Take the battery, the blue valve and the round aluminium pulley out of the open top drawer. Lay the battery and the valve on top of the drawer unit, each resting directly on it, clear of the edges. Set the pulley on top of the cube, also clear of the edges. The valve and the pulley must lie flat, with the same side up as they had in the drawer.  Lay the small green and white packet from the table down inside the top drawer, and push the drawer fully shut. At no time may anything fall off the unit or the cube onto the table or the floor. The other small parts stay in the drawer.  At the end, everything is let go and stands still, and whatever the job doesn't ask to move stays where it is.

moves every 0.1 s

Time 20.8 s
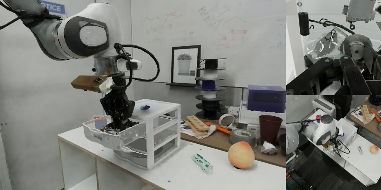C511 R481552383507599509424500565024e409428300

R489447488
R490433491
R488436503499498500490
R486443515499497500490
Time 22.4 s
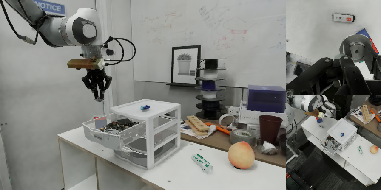C511 R450540446501599514404497527024e410446327

R478516574497502497490
R483514567498503497490
R490508551498503497490
R496502539499503497490
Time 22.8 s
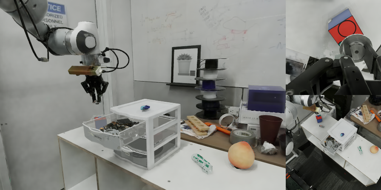C511 R443547462500599513404497526024e409461339

R502496525499503496490
R504491515499503496490
R504489507498503496490
R503488503498502496490
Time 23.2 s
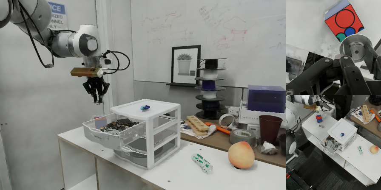C511 R444549467500599514404496527024e410469343

R502488502498502496490
R502489501497502496490
R501491501498502497490
R501494502499502498490
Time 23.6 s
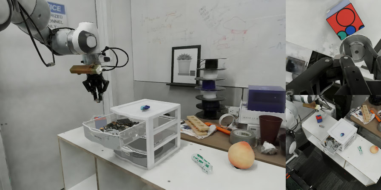C511 R444546468502599512404499528024e409470344

R502498501
R502501500
R502502499
R501501499
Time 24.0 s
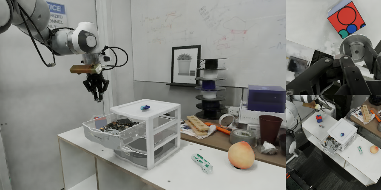C511 R444546468504599511404500529024e409471345

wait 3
R500508498
R500517498499500500490
R501535497
R502551497499500500490
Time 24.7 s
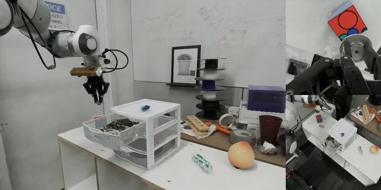C511 R444551467503600509404500529024e409473345

R502552499
R502546501
R501532502
R501521503
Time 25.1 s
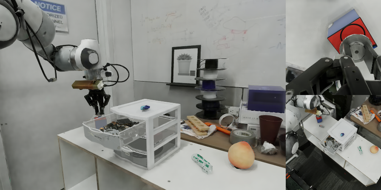C511 R444565466503600508404500529024e409478347

R501510503
R501504503
R502501502
R502501502
R501501502
